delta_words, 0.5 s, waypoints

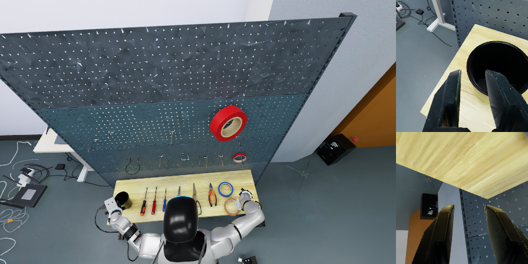R 291 1092 396, 32 81 48, -72 -12 68, 30. L -497 1042 323, -47 56 69, 85 6 53, 24. Camera 1198, -1 77 63, 100 1 0

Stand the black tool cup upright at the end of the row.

R right 0 tipaway 0 L left 23 up 39 near 22 tipaway 0 close 1
